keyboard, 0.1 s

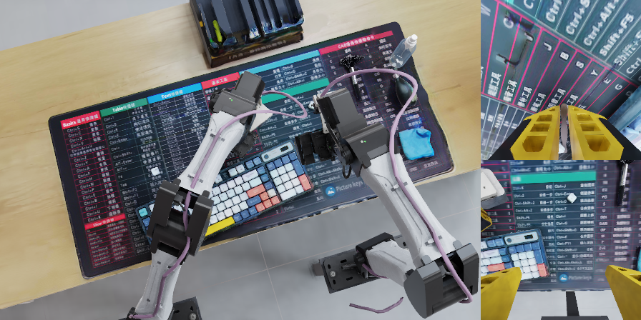R 190 1082 284, -9 95 30, 96 0 28, 94. L -9 1203 308, 0 100 -1, 73 0 -68, 9. Camera 1223, 0 98 22, 100 0 0

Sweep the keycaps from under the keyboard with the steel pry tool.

L> e5 x9
